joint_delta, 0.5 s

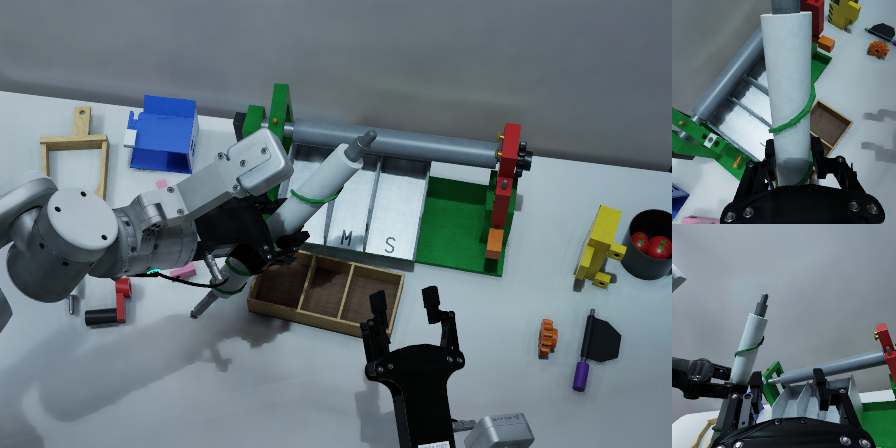R joints 5 19 -42 -104 27 -20 -23, 487 -21 213, 91 28 30, 37 -88 -31, 46. L joints -89 53 94 -93 -72 30 -15, 566 109 197, 53 -58 -62, -79 -60 -12, 32. Camera 103 -15 1043, 48 8 -87, 15 -99 0

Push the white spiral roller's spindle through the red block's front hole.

R502498499501499500500499 L560472432503435442476468
